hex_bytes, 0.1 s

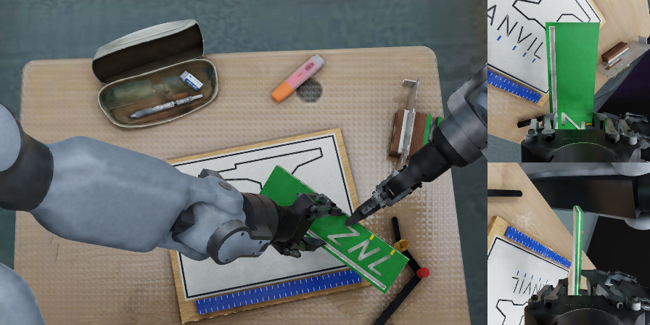R 171 1123 243, -71 53 -47, -41 -85 -34, 27. L 135 1130 232, 62 77 12, 50 -51 71, 55. Camera 1324, 0 96 29, 100 0 0

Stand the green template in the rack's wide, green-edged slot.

8038068017EB7FA803FFF800800800800800800950
